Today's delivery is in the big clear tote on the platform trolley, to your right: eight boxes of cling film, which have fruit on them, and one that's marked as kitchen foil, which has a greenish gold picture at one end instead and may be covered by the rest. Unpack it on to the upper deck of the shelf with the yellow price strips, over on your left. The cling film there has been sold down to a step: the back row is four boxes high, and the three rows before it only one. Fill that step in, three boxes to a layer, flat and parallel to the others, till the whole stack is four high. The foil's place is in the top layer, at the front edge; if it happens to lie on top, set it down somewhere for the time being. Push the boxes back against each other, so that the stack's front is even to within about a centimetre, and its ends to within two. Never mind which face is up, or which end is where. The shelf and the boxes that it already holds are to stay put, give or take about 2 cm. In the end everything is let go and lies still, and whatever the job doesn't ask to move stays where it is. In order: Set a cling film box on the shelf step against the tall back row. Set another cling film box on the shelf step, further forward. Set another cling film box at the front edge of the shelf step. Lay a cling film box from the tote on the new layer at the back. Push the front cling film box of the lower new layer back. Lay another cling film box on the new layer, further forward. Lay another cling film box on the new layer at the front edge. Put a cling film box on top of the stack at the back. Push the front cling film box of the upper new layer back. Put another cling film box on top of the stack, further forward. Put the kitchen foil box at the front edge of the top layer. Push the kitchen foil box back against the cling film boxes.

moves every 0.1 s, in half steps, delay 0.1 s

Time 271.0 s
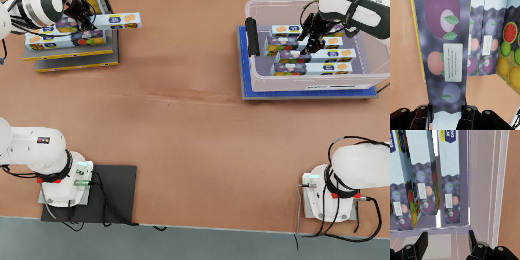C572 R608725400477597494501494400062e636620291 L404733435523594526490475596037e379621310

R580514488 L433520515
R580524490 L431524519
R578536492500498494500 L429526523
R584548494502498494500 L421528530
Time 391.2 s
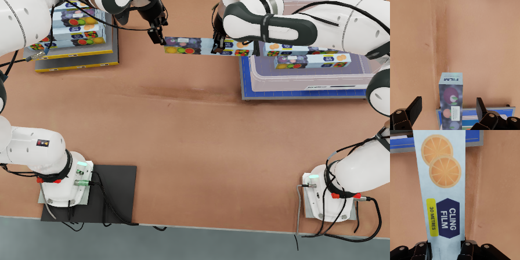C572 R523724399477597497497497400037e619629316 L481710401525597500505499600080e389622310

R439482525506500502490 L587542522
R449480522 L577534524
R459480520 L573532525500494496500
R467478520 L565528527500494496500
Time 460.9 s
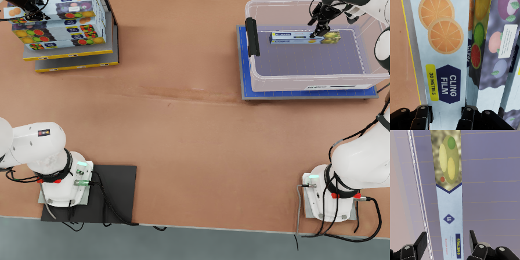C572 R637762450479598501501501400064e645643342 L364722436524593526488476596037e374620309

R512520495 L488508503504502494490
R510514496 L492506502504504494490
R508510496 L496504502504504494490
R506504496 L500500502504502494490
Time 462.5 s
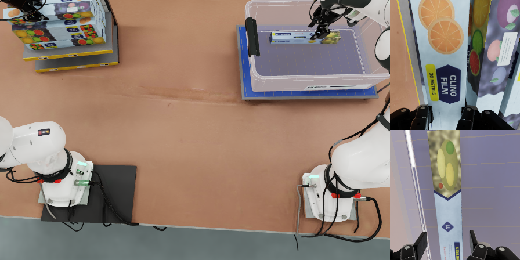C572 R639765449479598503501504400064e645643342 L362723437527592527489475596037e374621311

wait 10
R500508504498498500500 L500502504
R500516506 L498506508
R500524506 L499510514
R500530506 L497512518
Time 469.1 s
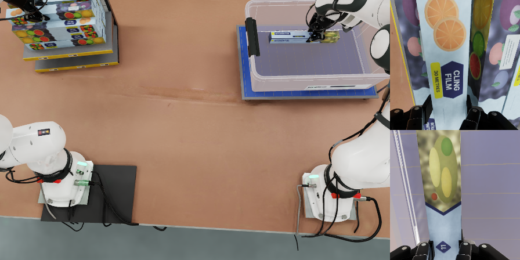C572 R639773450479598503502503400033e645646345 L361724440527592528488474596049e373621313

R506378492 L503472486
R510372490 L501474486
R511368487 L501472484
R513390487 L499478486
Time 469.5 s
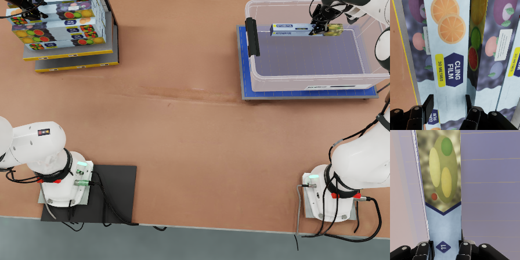C572 R637762451478598503502504400033e645643341 L362721439528592529489474596049e374621311

R515374487 L499462482
R517354487 L499446476
R515348487496500494490 L517444471494498502531
R515348487498500494490 L535446468492498502531
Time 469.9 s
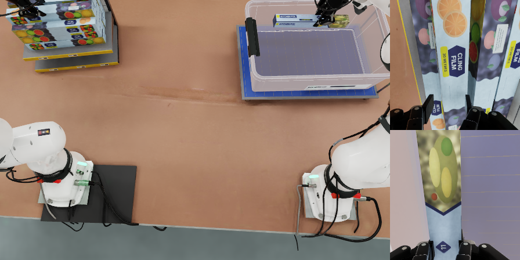C572 R637746451477597503502504400033e644638336 L363715436529591529489473596050e375620307

R515358485498500492490 L549452470490498504530
R519394485498502492490 L541470476490498506517
R501410476498502492490 L551488476490498508505
R482418467498502492490 L561502475488498509500
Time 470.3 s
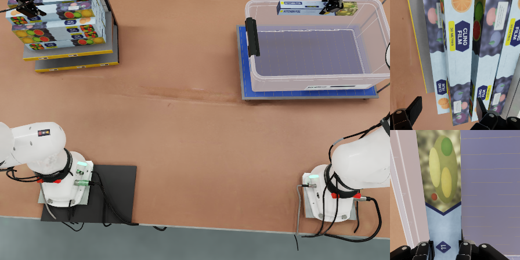C572 R635729451476597503502504400033e644634331 L370707433531591528490474596080e377620301

R464416460496502492490 L575508472488500509500
R448428450496502490490 L581508470488500509500
R439442445498502490490 L579506470488500511500
R435458439498502492490 L577504470488498511500
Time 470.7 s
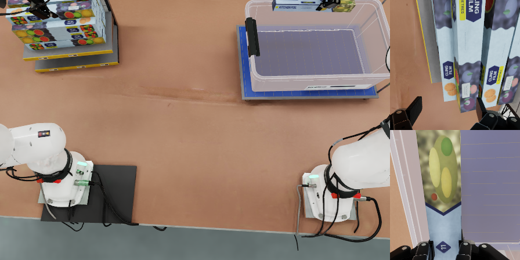C572 R627722448475597502502503400033e641632328 L383707430532592524492477597080e379620298

R457470444498502492490 L551502478490498510500
R461476444500504492490 L551502478490498510500
R459478446502504492490 L553504477490498510500
R449480444502504492490 L563504475490498510500
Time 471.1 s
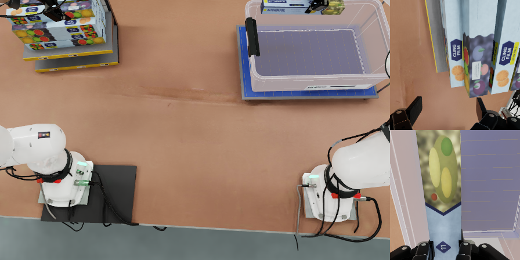C572 R615721442475597500502501400033e639630324 L394707427532592521493480598080e380620295

R460478452502504492490 L551504480492498510500
R456476452504504492490 L553502479492498510500
R454476452504504492490 L555502479492498510500
R447476448504504492490 L565502477490498510500
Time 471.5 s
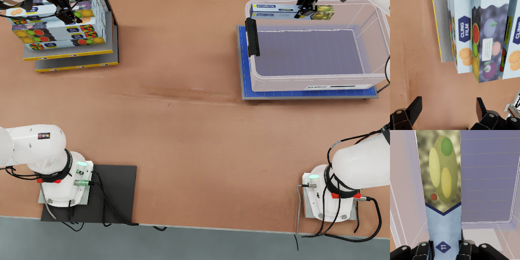C572 R605721438475597499502500400033e637628321 L404707424532593519495482598080e381620294

R462476456504504492490 L551502482492498510500
R460476454504504492490 L553502481492498510500
R458476454504504492490 L555502481492498510500
R448478452504504492490 L565502481490498510500
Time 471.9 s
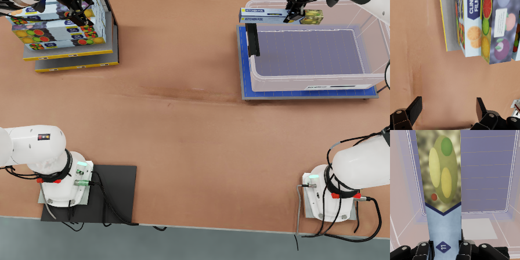C572 R593722432475597499501499400033e634627318 L416707421531594516496484599080e383620293

R462478460506502492490 L551500486492498510500
R460478458506502492490 L555498487492498510500
R458478458506504492490 L560496489492498510500
R450478454506504492490 L569496487492498510500
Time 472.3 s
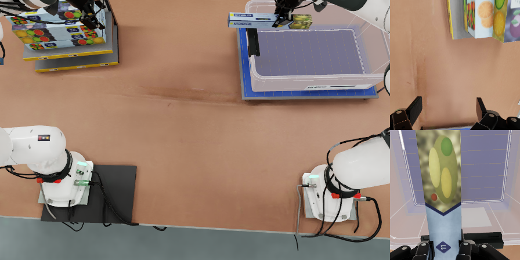C572 R582722427475597498501498400033e632626316 L426708418531594514497487599080e384620293

R464476462506504492490 L556496493492498510500
R460476460506504494490 L560498495492498508500
R458476460506504494490 L562500497492498508500
R450478458506504494490 L572502497492500508500
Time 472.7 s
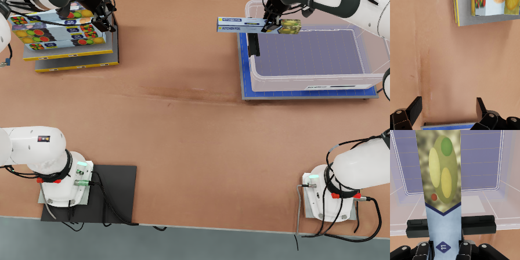C572 R573723422475597498500498400033e631626315 L435707414530595512498488599080e385620292

R462476464506504494490 L560504501492500508500
R460478464506502494490 L566506503490500508500
R456478464506502492490 L570506503490500508500
R448478460506504492490 L580506502490500508500
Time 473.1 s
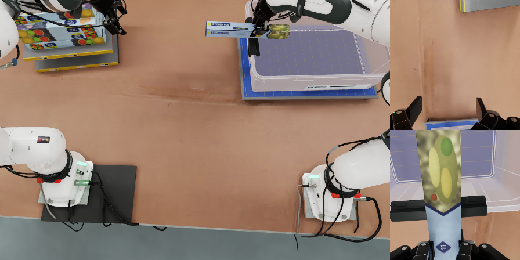C572 R561723416474597497500497400033e628626313 L446707411530595510500490599080e386620293

R463478470508504492490 L566506507490500506500
R457480470508504494490 L568504507490500506500
R455482472506504494490 L570504507490500506500
R446484469506504494490 L580504504490500508500
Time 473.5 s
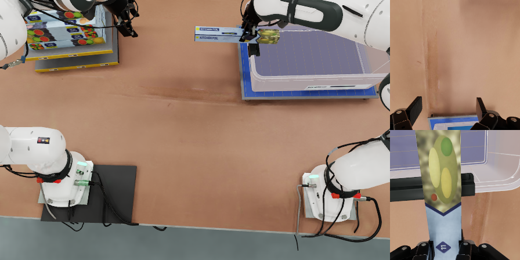C572 R550723411475597497499497400033e626626312 L456707408529595507501493600080e386620297

R459484478506502494490 L568504505492498506500
R451486482506502496490 L574504504492498506500
R445488489506502496490 L576504504492500506500
R433490489506504496490 L584504504492500506500
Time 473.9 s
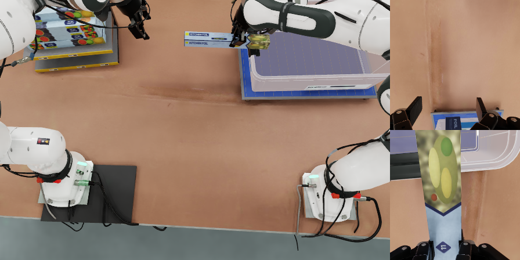C572 R540723405475597497499496400033e624626312 L467707405529596504502495600080e387620301

R444490499506504496490 L570504507492500506500
R436488505506502496490 L574512508492498506500
R429488513506502496490 L579520510492498506500
R421488518506502496490 L589524510492498504500
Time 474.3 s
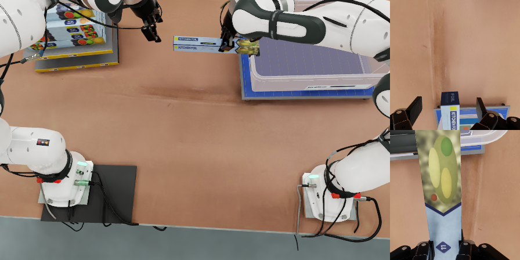C572 R530724400475597497498496400033e622627313 L477708403528596502504497600080e389621306

R417488520506502496490 L597536511494498504500
R423490524506502496490 L593544518
R435488525506502496490 L585548524
R461484526504502496490 L563536527
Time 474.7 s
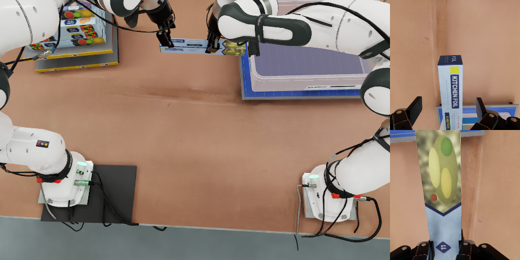C572 R518725400475597497498497400033e617630318 L488713400526597499505499600080e391623314

R475482525504502496490 L553530527
R485480525504502496490 L545524528
R489478521506502494490 L541520526
R491478518506500494490 L541518524
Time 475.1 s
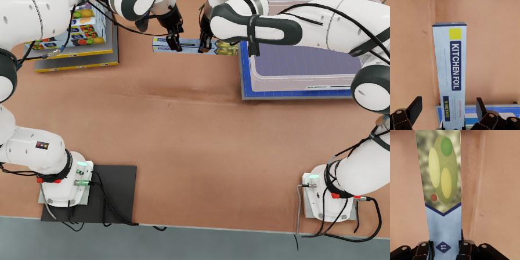C572 R512726401474597498497497400033e614633321 L495718400526597498505501600080e392625321

R493478514504500494490 L537516524
R499478514504500494490 L535514524
R505478516504502494490 L531512527
R509478516504502494490 L531512527
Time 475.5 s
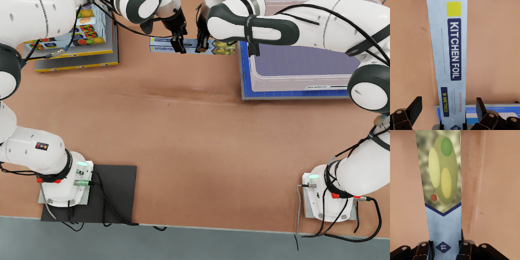C572 R509726401474597498498497400033e613634322 L498721400526597498505501600080e394626324

R511478516504502494490 L531512527
R511478516504502494490 L529510525
R511478516504502494490 L525508525
R509480514504502494490 L519504525
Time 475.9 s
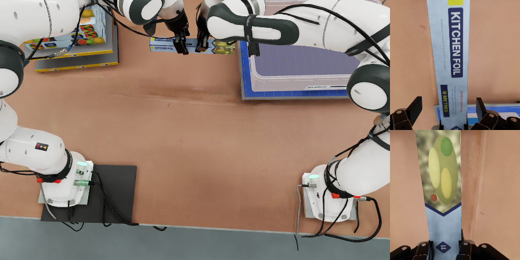C572 R510725401475597498498497400033e613634322 L500722400525597498505501600080e394627326

R504486510 L517502527
R502494504 L515500527
L515500527
R500504498 L515500521
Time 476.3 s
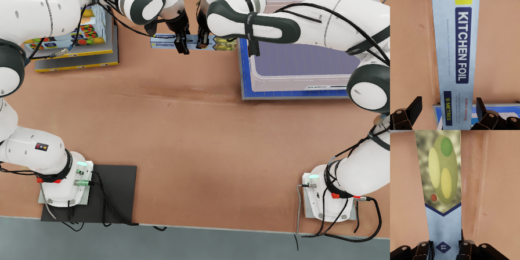C572 R511722403477597500497499400033e613634322 L500722401525597499504500600080e395627327

R500504498 L513502513
L508502506
hold
L496498498
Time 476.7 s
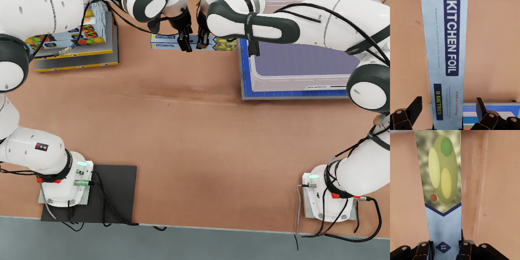C572 R511723403477597499497499400033e613634322 L503723404526597499503500600080e395629330

L492496498
L492496498
L492496498
L492498498
L492498496
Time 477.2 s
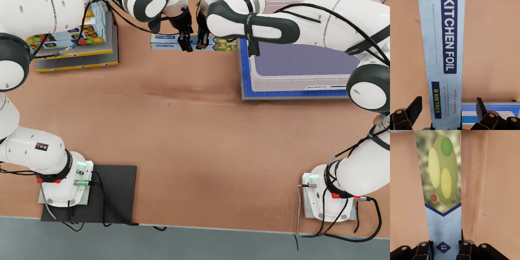C572 R510723403477597499497499400033e612634322 L503723404526597499503501600080e395629330

L492498496
L492498496
L492498496
L492498496
L494500496
L496500496
L496502496
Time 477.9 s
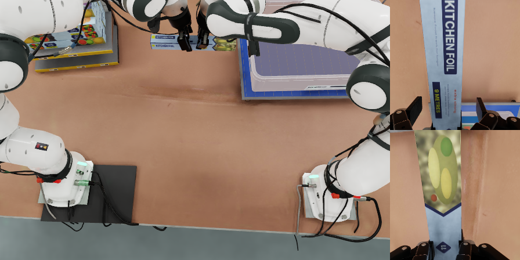C572 R510723403477597499497499400033e612634322 L502722404525597499503500600080e395629330

hold
hold
hold
hold
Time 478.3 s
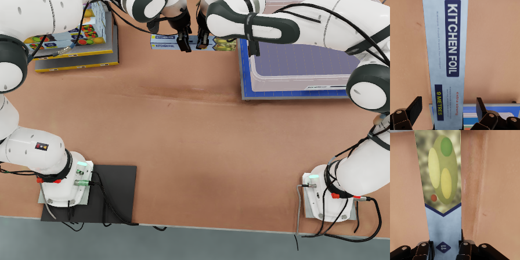C572 R510723403477597499497499400033e612634322 L502723403525597499503500600080e395628329

hold
L504500502500500498460
L504500502500500498460
L504500502500500498460
L504500502500500498460
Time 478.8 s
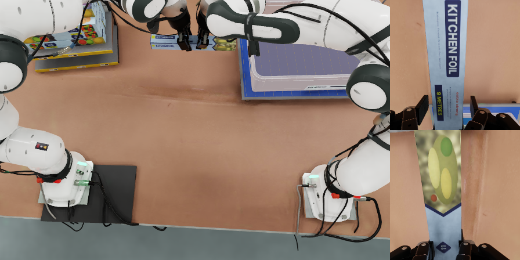C572 R510723403477597499497499400033e612634322 L502723403525597499503500600064e395628329

L504500502500500498460
L504500500500500498460
L504500500500500498467
L504500500500500498467
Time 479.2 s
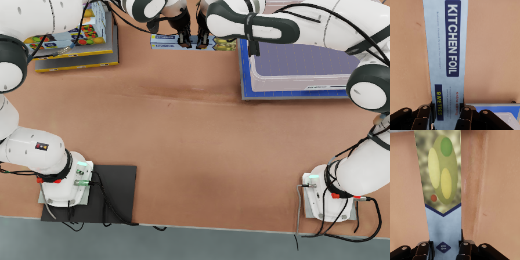C572 R510723403477597500497499400033e612634322 L502723403525597499503500600033e395628329

L504500500500500498467
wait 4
R500500498500500502540
R500500498500500502540
R500498498500500502540
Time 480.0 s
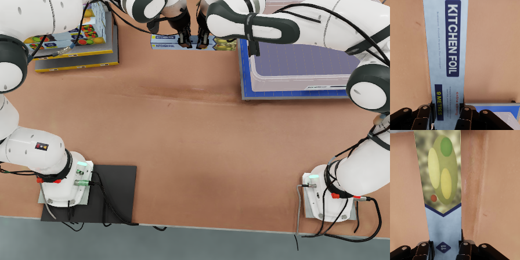C572 R510723403477597500497499400038e613634322 L502723404526597500503500600033e395628329

R502502496498500500535
R502506494498500500523
R502508496498500500511
R502508496
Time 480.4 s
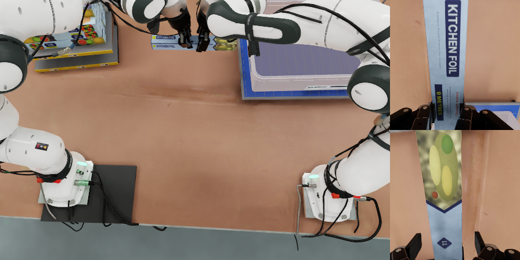C572 R510722403477597501497500400078e613634322 L502723403526597500502500600033e395628329

R500504498
hold
hold
hold
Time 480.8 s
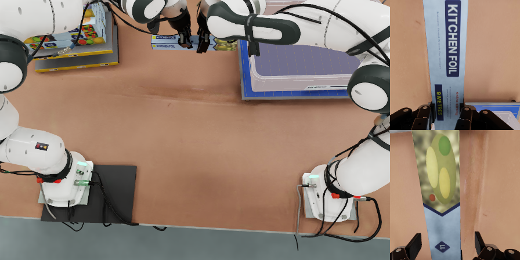C572 R511723403477597500497499400078e613634322 L502723403526597499503500600033e395628329

hold
hold
R510490502 L474496505
R522480501 L450494510502498502490
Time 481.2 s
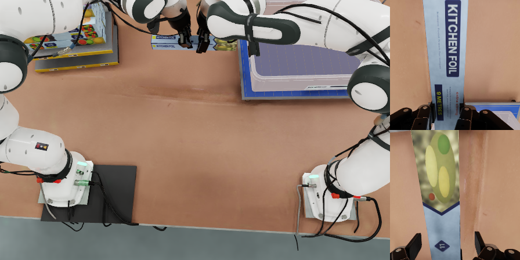C572 R510723403477597500496499400078e613634322 L502723403526597499503500600033e395628329

R534472500 L423490518506498502490
R544466498 L399490521508496504490
R548464494 L389490517510494504490
R556466491 L385492516510492504490
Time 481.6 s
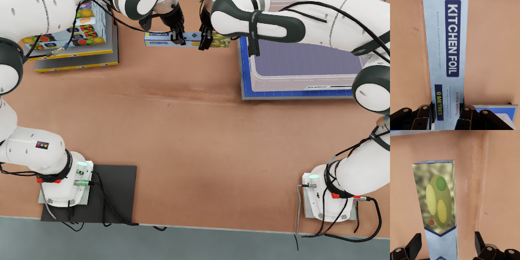C572 R513719404475597501495500400078e615632320 L494721407527596500503499600033e393626326

R560468489498496496500 L387492513512492503490
R562470489498496496500 L389494515512494503490
R550478490498496496500 L416498510510494502490
R552482490 L418498512510494502490
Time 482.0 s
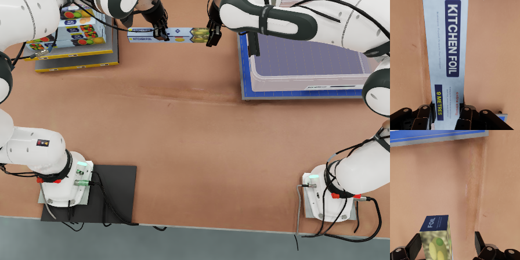C572 R519714404475597501495500400078e618629317 L481720409526597503500496600033e390623317

R556486489498496496500 L417498514510494502490
R564486489 L407498518510494502490
R554488491 L423500514510496502490
R558488491 L419498514510496502490
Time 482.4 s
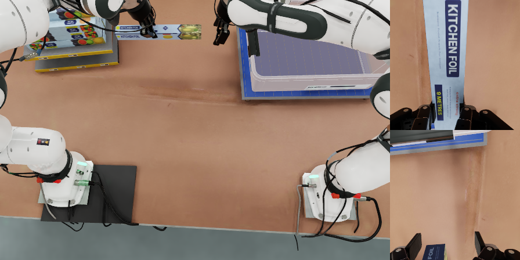C572 R525712403476597501496500400078e621627313 L470718412525597507499493600033e388622311

R560486491 L414498512510494502490
R564486491 L405496515510494502490
R554488491 L422498512510494502490
R556488489 L418498512510494502490
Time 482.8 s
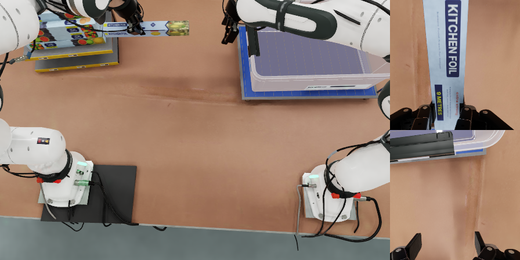C572 R533710403476597501496500400078e624625310 L458717414525596510497490599033e387621306

R558488489 L417498514510494502490
R564486489 L407498516510494502490
R552488492 L424500512508496504490
R554486489 L420498512508496504490
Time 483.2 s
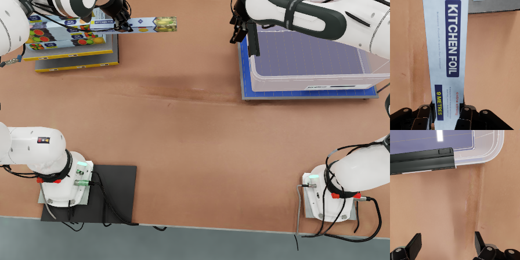C572 R541708403476597501496500400078e626623305 L445716417525596514494487599033e386620301

R556484489 L418498512508496502490
R562484489 L409496514510494502490
R552486492 L424500512508496502490
R554486491 L420500510508494502490
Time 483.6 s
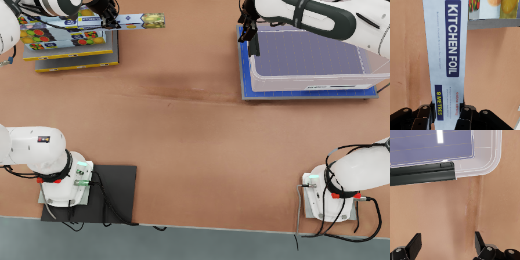C572 R548707403476597501496500400078e629622302 L434715420524596517493484598033e385620298

R556486489 L418500510510494502490
R562484489 L408500512510494504490
R550486490 L426502510508496504490
R552484490 L422502508508496504490
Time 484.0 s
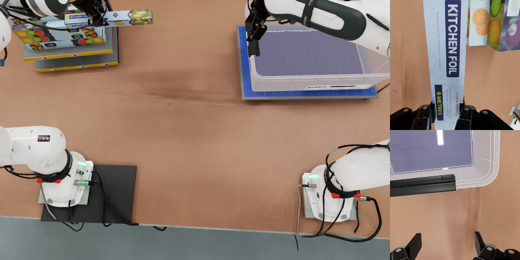C572 R555705403476597501496500400078e631621298 L423714422523595521491481598033e384620295

R554484489 L418504508508496502490
R560482489 L406506510510494502490
R550486490 L424506506508496502490
R550484490 L422508504506496502490
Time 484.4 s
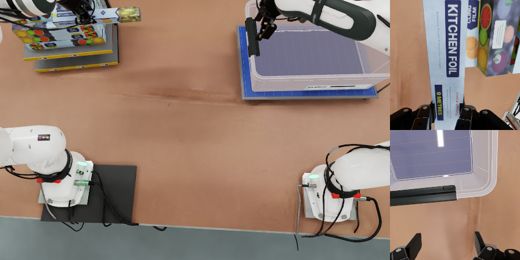C572 R561704403477597501496500400078e632621296 L413713424523594524490478597033e383620294

R552484490 L420510502
R556482489 L410510504
R546484490 L426510504
R546484490 L424514500
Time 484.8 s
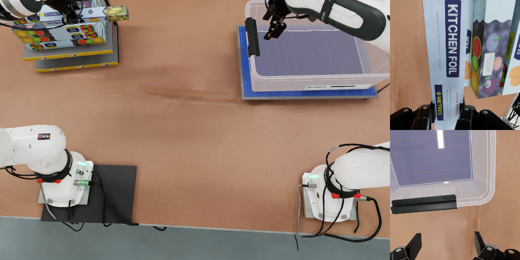C572 R569702402477597501496500400078e634620292 L399714426522594526489476596033e382620293

R544486490 L422518498
R548486490 L412522496
R538488492 L430520497
R538486492 L428522497
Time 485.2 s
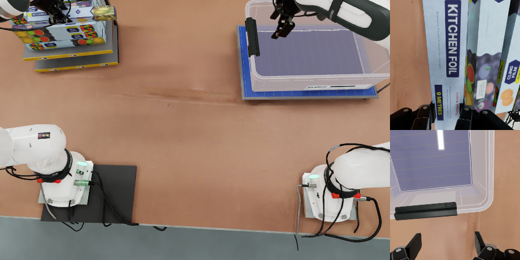C572 R574701402477597501496500400078e635620290 L389715426522594527488475596033e381620293

R536486490 L428526499
R536486490 L424528500
R530488491 L440528501
R528488491 L446530503
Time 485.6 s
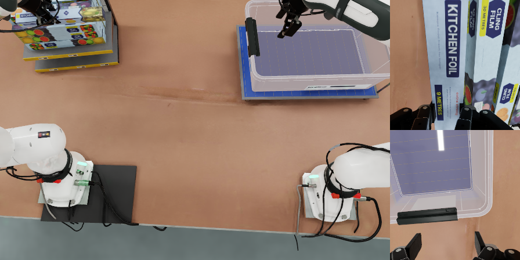C572 R579700402477597501496500400078e636620288 L377716426522593528488474596033e379620294

R524490491 L456530504
R522490493 L460530506
R522490493 L462528508
R520490493 L466526510
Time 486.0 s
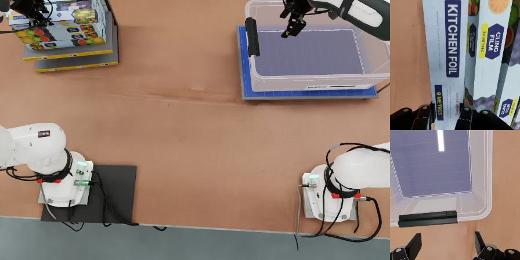C572 R582699402477597501496500400078e637620287 L370718425522594528488474596033e378620295

R518492493 L470524509
R516492491 L475522511
R514492491 L477522513
R514490491 L477524513
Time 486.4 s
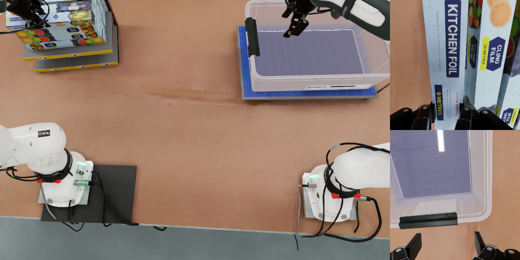C572 R583699402477597501496500400078e637620286 L367719425522594527488475596033e378620296

R516490493 L477524515
R514490493 L481522515
R512492493 L485518517
R508494494 L489516517
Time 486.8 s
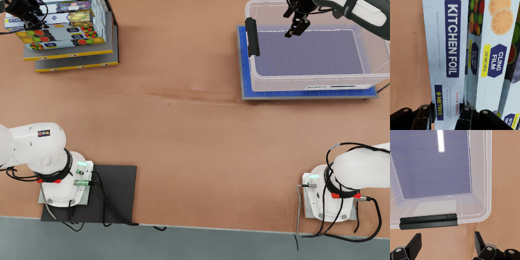C572 R584698402477597501496500400078e637620286 L365721425522594527488475596033e377620297

R508494492 L491514516
R506494494 L491514514
R504494498 L491514514
R502496500 L491512512
